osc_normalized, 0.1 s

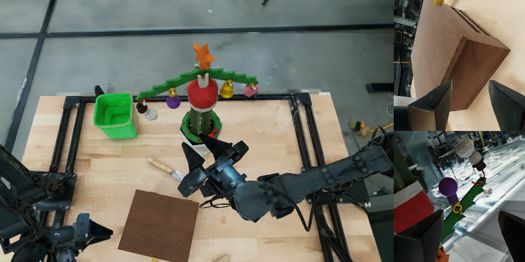R 46 -15 342, 79 61 -3, -55 73 41, 51. L -141 241 101, 2 -88 -48, -29 46 -84, 32. Camera -149 -7 843, 40 -2 -91, -3 -100 1

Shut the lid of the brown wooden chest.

[0.000, 0.000, 0.000, 0.000, 0.000, 0.000, -0.26, 0.000, 0.000, 0.000, 0.000, 0.000, 0.000, 0.17]
